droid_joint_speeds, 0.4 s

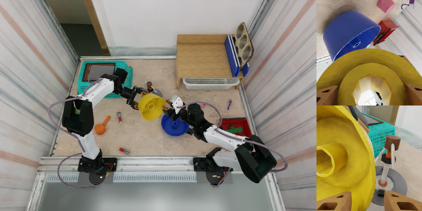R joints 37 66 21 35 -14 -8, 270 -58 178, 63 76 -18, 78 -62 9, 27. L joints -18 105 79 -55 64 -56, 293 49 167, -22 -87 -44, 63 -47 62, 56. Camera -168 -28 960, 48 1 -88, 0 -100 -1

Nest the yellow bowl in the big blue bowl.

[0.03, 0.19, 0.08, 0.11, 0.03, 0.02, 0.71, 0.00, 0.00, 0.00, 0.00, 0.00, 0.00, 0.84]
